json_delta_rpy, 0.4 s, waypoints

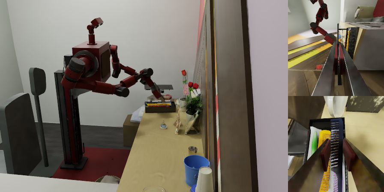R 508 200 103, 56 15 -82, 15 -99 -7, 22. L 362 503 138, 14 -99 -1, -1 1 -100, 2. Camera 564 -1837 882, -10 93 -34, 99 10 0

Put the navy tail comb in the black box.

{"right": {"position": {"x": 0.2, "y": 1.7, "z": -6.3}, "rotation": {"roll": -0.1, "pitch": -0.1, "yaw": -0.1}, "grip": 0.10}, "left": {"position": {"x": 0.7, "y": -0.7, "z": 0.3}, "rotation": {"roll": -0.3, "pitch": -0.1, "yaw": 0.1}, "grip": 0.00}}
